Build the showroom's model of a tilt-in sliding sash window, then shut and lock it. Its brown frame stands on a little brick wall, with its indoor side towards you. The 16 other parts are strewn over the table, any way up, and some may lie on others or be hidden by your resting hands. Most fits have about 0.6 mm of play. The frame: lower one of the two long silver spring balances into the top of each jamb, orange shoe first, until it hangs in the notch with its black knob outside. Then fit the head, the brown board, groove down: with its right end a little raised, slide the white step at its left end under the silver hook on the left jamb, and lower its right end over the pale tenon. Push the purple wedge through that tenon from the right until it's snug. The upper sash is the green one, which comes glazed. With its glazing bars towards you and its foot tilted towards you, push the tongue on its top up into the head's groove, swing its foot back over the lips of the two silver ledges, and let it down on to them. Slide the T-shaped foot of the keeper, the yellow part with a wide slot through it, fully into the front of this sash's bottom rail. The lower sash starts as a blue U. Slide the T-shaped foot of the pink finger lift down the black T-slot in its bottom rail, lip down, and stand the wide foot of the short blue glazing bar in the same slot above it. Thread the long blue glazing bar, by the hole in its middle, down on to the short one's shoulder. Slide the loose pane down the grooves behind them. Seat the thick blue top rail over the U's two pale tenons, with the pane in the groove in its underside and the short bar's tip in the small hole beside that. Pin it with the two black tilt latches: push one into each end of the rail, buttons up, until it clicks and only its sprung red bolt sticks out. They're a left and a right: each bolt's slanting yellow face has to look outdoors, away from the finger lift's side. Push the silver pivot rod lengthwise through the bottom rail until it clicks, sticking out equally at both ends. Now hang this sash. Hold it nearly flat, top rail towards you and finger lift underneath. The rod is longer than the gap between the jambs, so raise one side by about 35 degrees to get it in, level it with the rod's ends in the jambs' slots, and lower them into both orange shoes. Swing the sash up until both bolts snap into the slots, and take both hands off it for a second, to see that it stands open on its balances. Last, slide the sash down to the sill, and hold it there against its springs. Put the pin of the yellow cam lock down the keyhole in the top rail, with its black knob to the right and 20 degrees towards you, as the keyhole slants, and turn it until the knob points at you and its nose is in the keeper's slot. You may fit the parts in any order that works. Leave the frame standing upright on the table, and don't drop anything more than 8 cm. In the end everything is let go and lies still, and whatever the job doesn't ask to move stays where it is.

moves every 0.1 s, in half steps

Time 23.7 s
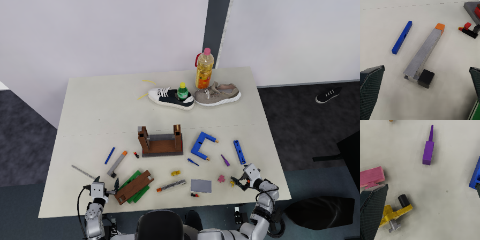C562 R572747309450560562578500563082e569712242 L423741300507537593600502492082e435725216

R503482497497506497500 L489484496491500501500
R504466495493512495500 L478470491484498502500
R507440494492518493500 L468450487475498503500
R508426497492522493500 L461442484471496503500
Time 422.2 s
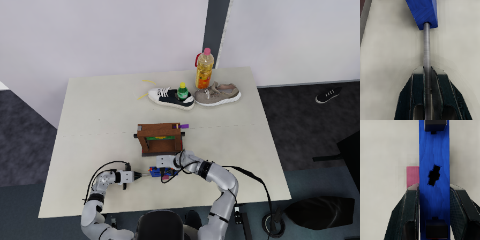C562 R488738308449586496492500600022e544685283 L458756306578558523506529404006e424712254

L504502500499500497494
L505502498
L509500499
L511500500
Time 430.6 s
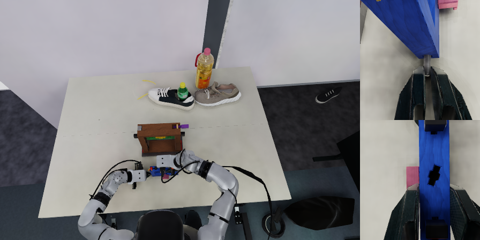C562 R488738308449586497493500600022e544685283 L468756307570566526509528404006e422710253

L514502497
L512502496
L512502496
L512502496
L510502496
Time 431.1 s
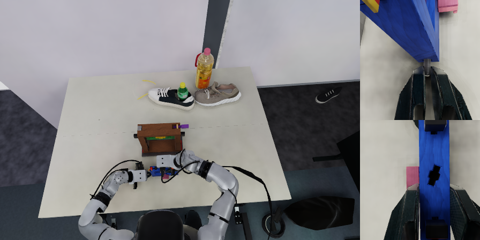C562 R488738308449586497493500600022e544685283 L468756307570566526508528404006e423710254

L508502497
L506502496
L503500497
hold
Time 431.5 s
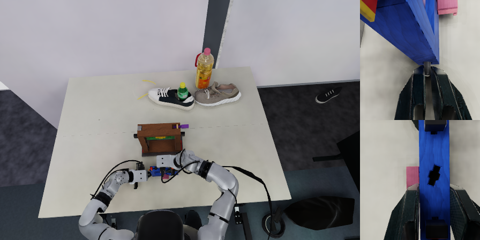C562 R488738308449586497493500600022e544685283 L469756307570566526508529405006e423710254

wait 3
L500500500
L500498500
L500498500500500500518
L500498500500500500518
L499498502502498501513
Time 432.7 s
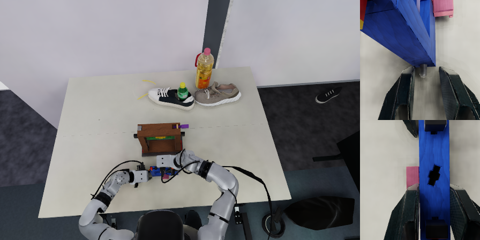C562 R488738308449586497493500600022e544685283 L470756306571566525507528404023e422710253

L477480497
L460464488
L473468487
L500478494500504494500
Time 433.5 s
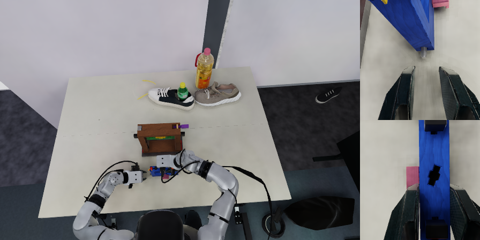C562 R488738308449586497493500600022e544685283 L464752305570567526507529405023e420707251

L504496501
L502496501
hold
hold
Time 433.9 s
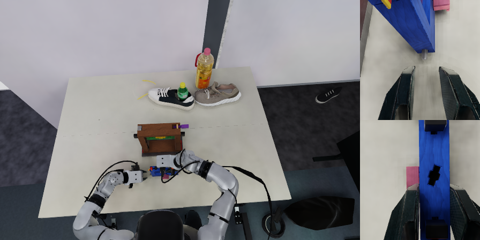C562 R488738308449586497493500600022e544685283 L464751305570566526508529405023e420707251

hold
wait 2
R499478497502502501490 L498492499499494491477
R499454497506502502490 L496484500501488481477
R497454501519506507490 L494476500502482473490
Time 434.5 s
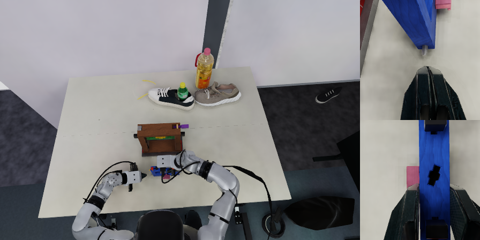C562 R489736308451587500495498600022e545684282 L464750304573561529514528405000e419707249

R490460504532508517490 L492470503503478467500
R483466504540508523490 L490466503503476465500
R481470503540510523490 L491464505504476463500
R481468505542510523490 L490464504505474465500
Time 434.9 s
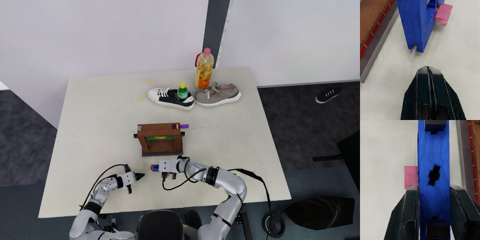C562 R489734309445580521503477597022e552685279 L462746304579545541533524409000e418708244

R483466506544510524490 L491464505504476463500
R484466507546508525490 L490464503503476465500
R480464507546508525490 L490464504504476463500
R481462510549508524490 L491466501503476465500
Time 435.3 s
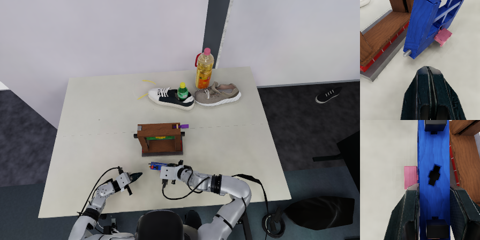C562 R488734309439567542514456589022e556690276 L461740304580528553551516415000e418709239

R485460511549510524490 L490464503504476463500
R487460510549510524490e510540487 L491466501504476463500
R487464510549510522490e507542488 L491466501504476463500
R489460511549510522490 L491468501503476465500
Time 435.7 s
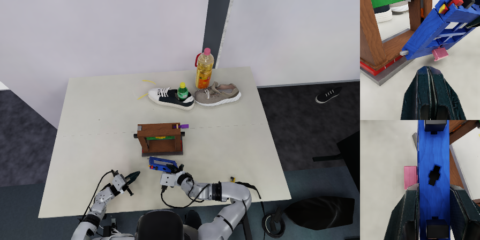C562 R487732310437548561526438574022e558697273 L459735305575509566566505425000e418711234

R490454513553512523490 L492468499503476465500
R491464507546510521490 L490470498503478467500
R488468504542508519490 L493474497501482470500
R490468504536506517490 L494478498502486475500
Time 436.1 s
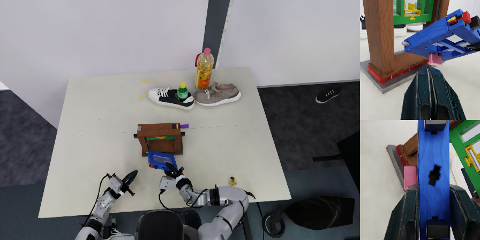C562 R487729312439526575537426556022e557704272 L457730305566495575575492434000e419713230

R494470504535506516490 L497484497502486479500e512516481
R496470505536506517490 L497484497502486479500
R495472502533506515490 L497488497500490483500
R493472501536506517490 L500494496499496491500
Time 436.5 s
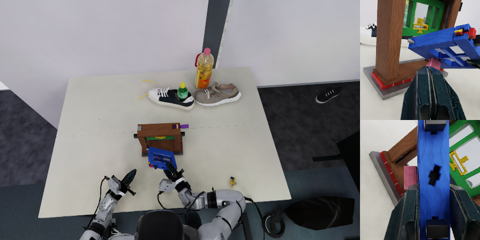C562 R487728312441510580544421542022e555708271 L456727305559487580578485440000e421715228

R495470502542508519490 L501500496
R496470500542508519490 L504502495
R497470501540508518490 L504504495
R496474499527504513490 L504504495
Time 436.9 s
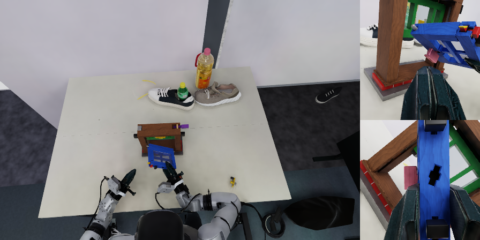C562 R486726313447487583553418521022e552714270 L456726305558486580579484440000e421715228

R496478499516502509490 L503504497
R497480497507500505490 L503504497
R497482497504498506490 L503502497
R497482497505498504490 L503502497
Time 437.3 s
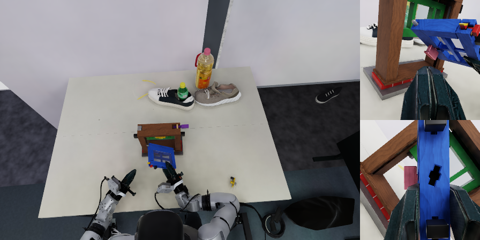C562 R486726313448484584554418518022e551715269 L456726305558486580579483440000e421715228

R497482497504498506490
R496484499505498504490
R498488499
R497492501
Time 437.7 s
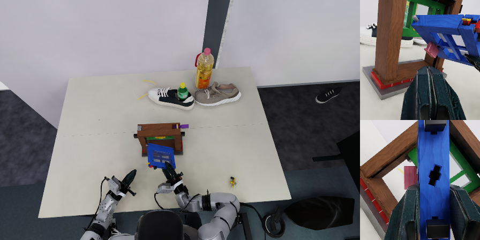C562 R486724313447482583555418517022e551715269 L457726305558486580578483440000e421715227

R499494502
R499496502
hold
hold
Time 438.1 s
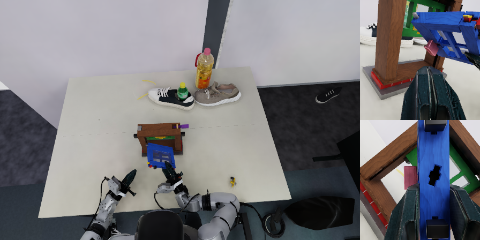C562 R486724313447481583556419517022e551715270 L457726305558486580578483440000e421715227

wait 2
R501498507504504501490
R501496513508506501490
R501496524506506500490
R501500529
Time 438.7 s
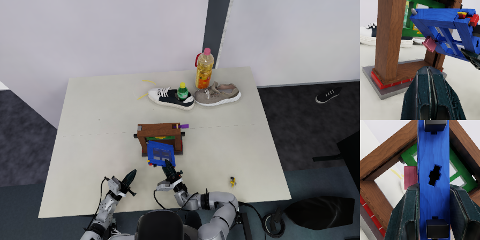C562 R486723315450477583556418512022e550716270 L457727305558486580578483440000e421715227

R500502522
R499504519
R499504519
R498504521
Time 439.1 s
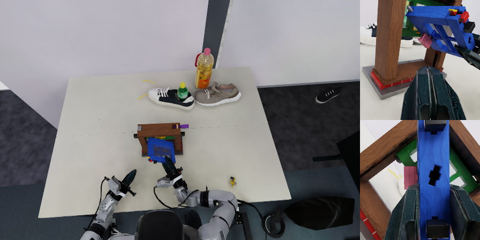C562 R486723319450477583556418511022e549715271 L457727305558486580578483440000e421715227

R498504514
R499504508
R500504504
R499502504498500495490
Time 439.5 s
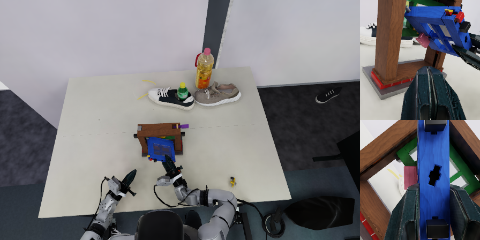C562 R486723320450477583556418512022e549715272 L457727305558486580578483440000e421715227

R499502502498500488490
R499502502500500485490
R500504500499500482490
R498506499499500480490
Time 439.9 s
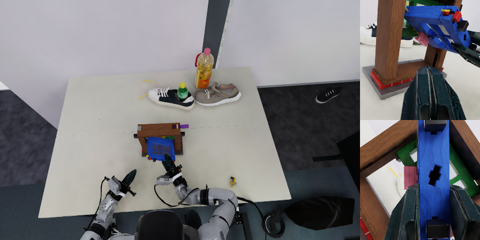C562 R485722321448480583551414511022e549713272 L457727305558486580578483440000e421715227

R501506498499500480490
R501506498499500482490
R501504498499500482490
R500504500499500482490
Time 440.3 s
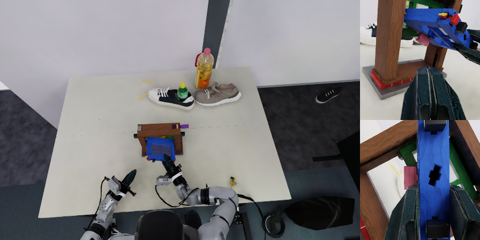C562 R485722320446485583542410511022e549711274 L457727305558486580578483440000e421715227

R500504500499502480490
R502506501497502480490
R503506499497502480490
R503508499499500476490
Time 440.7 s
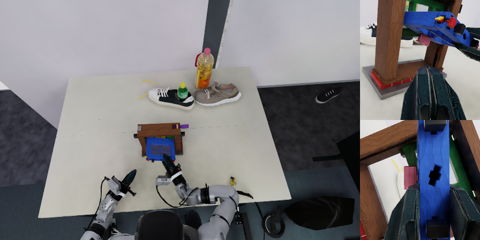C562 R485721320445491583530405510022e549708275 L457726305558486580578483440000e421715227

R500510500499502470490
R500512500501502466490
R500512500500502463490
R500514500499502465490
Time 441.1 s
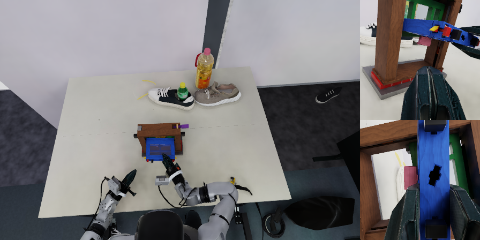C562 R484721321444500583512401509022e548705278 L457727305558486580578483440000e421715227

R501514498499502465490e489486511
R503514499499502476490
R504506501501500487490
R503498503
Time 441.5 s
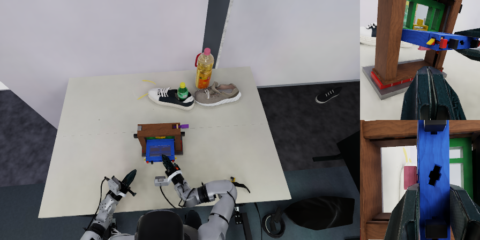C562 R484723320445508583500401510022e546703279 L457727305558486580578483440000e421715227

hold
R504500501
R503498503
R503498503
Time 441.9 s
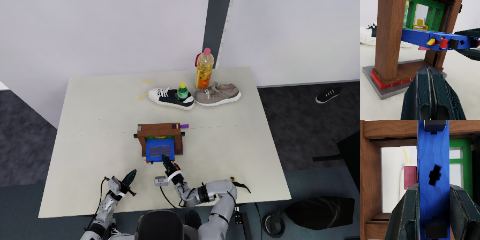C562 R484723320444509583500401510022e547703279 L457727305558486580578483440000e421715227

hold
R504500501
hold
hold
hold
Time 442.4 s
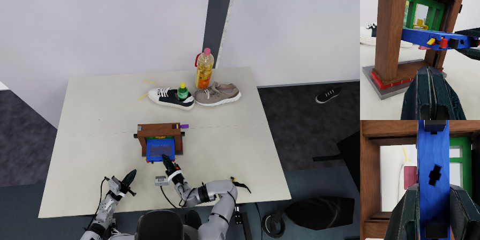C562 R484723320445508583499400510022e547703279 L457727305558486580578483440000e421715227

hold
R500516500
R499530502
R499538502
R498536499
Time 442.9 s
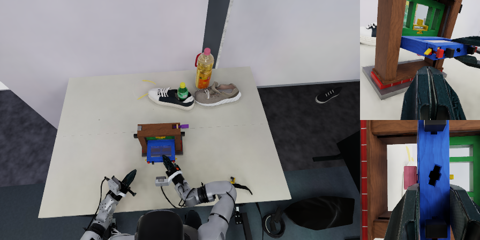C562 R484727321445509583499400510022e546705279 L457727305558486580578483440000e421715227

R498524499
R499518497
R499518497
R497520497
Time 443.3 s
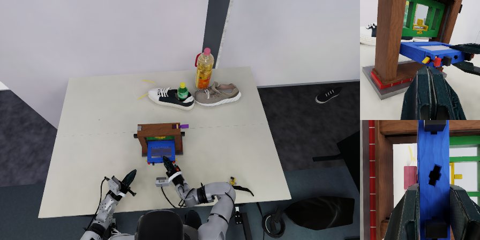C562 R484731321445508583499400509022e546707278 L457727305558486580578483440000e421715227

R497520497
R499514497
R499514497
R499518497
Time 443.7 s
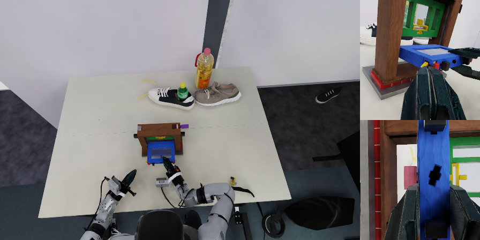C562 R484733321445507583499400508022e545708278 L457727305558486580578483440000e421715227

R499518497
R501514498
R501508498
R501506498
